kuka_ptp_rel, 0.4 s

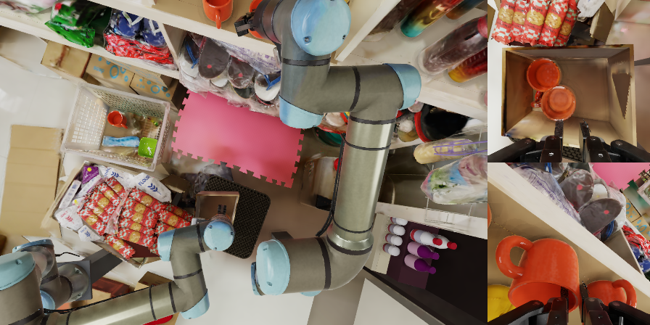R joints 89 -67 38 -95 -78 -18, 741 -301 603, 55 21 -81, -36 93 0, 13. L joints 8 -62 73 -99 -92 20, 223 -173 204, -3 3 -100, 98 -19 -4, 19. Camera 373 -228 1202, 6 -5 -100, -8 -100 4

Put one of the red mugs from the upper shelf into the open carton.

R: PTP_REL {A1 2.48, A2 -8.74, A3 9.97, A4 -1.70, A5 -1.40, A6 2.07}
R: GRIP(0.3)
L: PTP_REL {A1 6.33, A2 -4.34, A3 7.36, A4 -3.69, A5 0.31, A6 -4.94}
L: GRIP(18.6)
